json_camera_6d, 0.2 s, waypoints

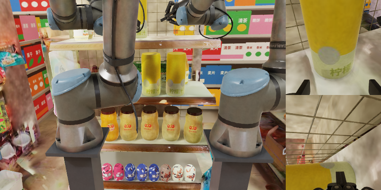R 106 -392 1066, -75 19 63, 40 89 20, 0. L -57 -324 1016, 44 17 88, 87 16 -46, 88. Camera 380, -2 -93 -36
{"right": {"position": [0.106, -0.392, 1.066], "rotation": [0.522, -0.403, 0.752, 0.398, 0.895, 0.203], "gripper": 0.000}, "left": {"position": [-0.057, -0.324, 1.016], "rotation": [0.216, -0.973, 0.082, 0.874, 0.156, -0.461], "gripper": 0.088}}

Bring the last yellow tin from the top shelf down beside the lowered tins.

{"right": {"position": [0.105, -0.394, 1.068], "rotation": [0.522, -0.403, 0.752, 0.398, 0.895, 0.203], "gripper": 0.000}, "left": {"position": [-0.059, -0.324, 1.018], "rotation": [0.219, -0.972, 0.081, 0.871, 0.157, -0.466], "gripper": 0.088}}
